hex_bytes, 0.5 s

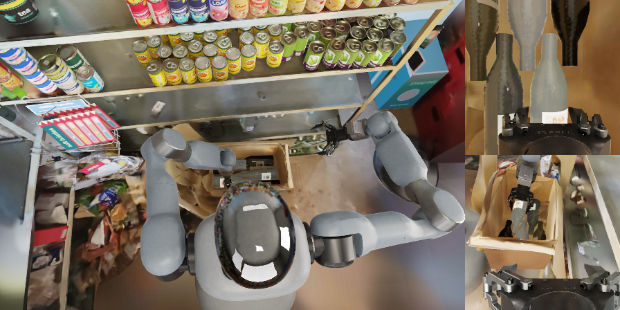R 321 1202 453, -65 75 7, -9 -17 98, 103. L -46 1485 343, 1 100 -10, 4 -10 -99, 65. Camera 951, -2 95 31, 100 2 0

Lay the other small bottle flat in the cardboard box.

8008008008008008000028077FD7FD8077F6806599
